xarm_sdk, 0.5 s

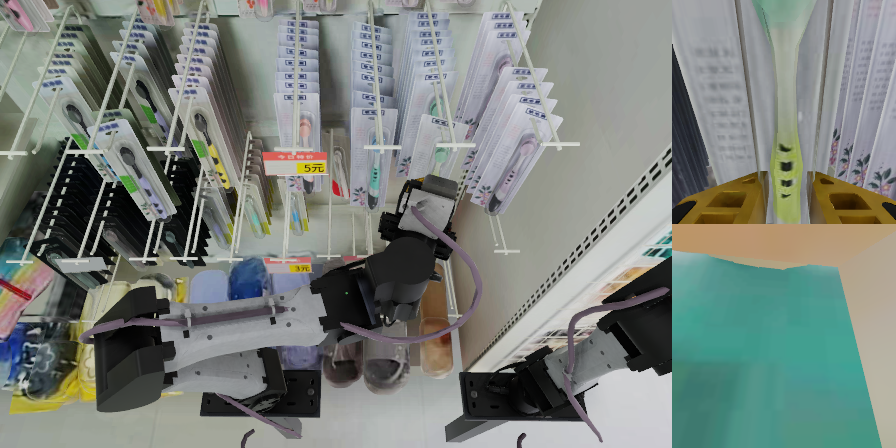R 270 -508 789, 83 -1 -56, -3 -100 -2, 94. L 225 -38 811, 95 -32 0, -31 -95 -3, 18. Camera -151 80 1371, 49 2 -87, 1 -100 -2
right.set_servo_cartesian([269.7, -508.3, 788.9, -178.1, -55.7, -3.0])
right.set_gripper_position(848)
left.set_servo_cartesian([224.6, -38.1, 810.9, -82.8, -88.4, -115.5])
left.set_gripper_position(159)

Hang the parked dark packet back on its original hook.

right.set_servo_cartesian([269.9, -508.1, 789.1, -178.2, -55.7, -2.9])
right.set_gripper_position(850)
left.set_servo_cartesian([233.1, -39.0, 808.9, -102.7, -88.6, -98.0])
left.set_gripper_position(0)
